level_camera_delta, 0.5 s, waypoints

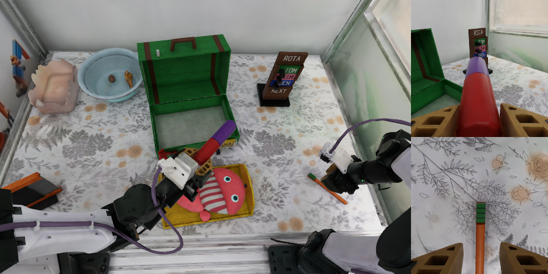R 395 643 230, -25 94 23, 67 0 74, 29. L 19 514 226, 65 0 76, 76 0 -65, 32. Camera 702, 5 88 48, 100 -6 0

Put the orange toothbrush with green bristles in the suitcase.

R500527513502505496499 L500500500500500500468
